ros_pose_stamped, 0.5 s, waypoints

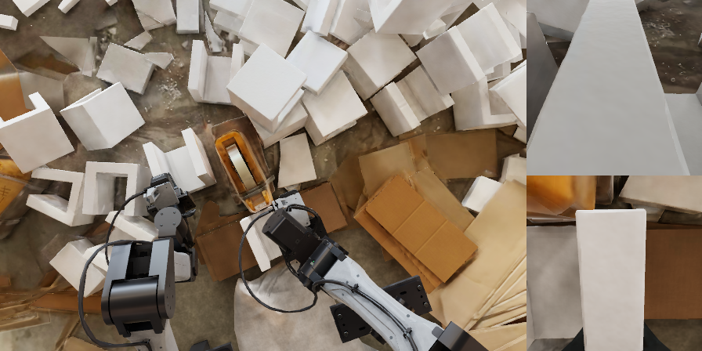R 229 -102 112, 24 3 -97, 9 -100 -1, 19. L 441 160 34, 88 4 -46, 4 -100 -1, 19. Camera 301 -51 970, 7 -3 -100, -33 -94 0
right_pose: {position: {x: 0.2287, y: -0.1018, z: 0.1124}, orientation: {x: -0.991, y: -0.044, z: -0.123, w: 0.009}}
right_gripper: {position: 0.0190}
left_pose: {position: {x: 0.4410, y: 0.1605, z: 0.0342}, orientation: {x: -0.856, y: -0.014, z: -0.517, w: 0.013}}
left_gripper: {position: 0.0189}

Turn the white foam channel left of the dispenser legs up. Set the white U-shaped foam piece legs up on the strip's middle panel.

right_pose: {position: {x: 0.2287, y: -0.1017, z: 0.1126}, orientation: {x: -0.991, y: -0.044, z: -0.123, w: 0.009}}
right_gripper: {position: 0.0000}
left_pose: {position: {x: 0.4451, y: 0.1567, z: 0.0308}, orientation: {x: -0.836, y: -0.014, z: -0.549, w: 0.013}}
left_gripper: {position: 0.0000}
